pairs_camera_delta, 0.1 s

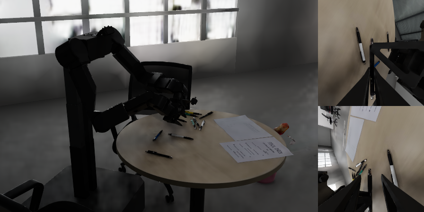R 121 75 1851, 69 54 48, -46 84 -28, 47. L 92 59 1894, -17 88 -44, -46 -47 -76, 9. Camera 797, 0 -94 -34

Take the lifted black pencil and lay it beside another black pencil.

R: position x=-1 y=+1 z=+10 rotation rx=+1.2 ry=-0.4 rz=+0.4 grip=+1 | L: position x=+1 y=-7 z=-5 rotation rx=-0.7 ry=+0.2 rz=-0.2 grip=-6
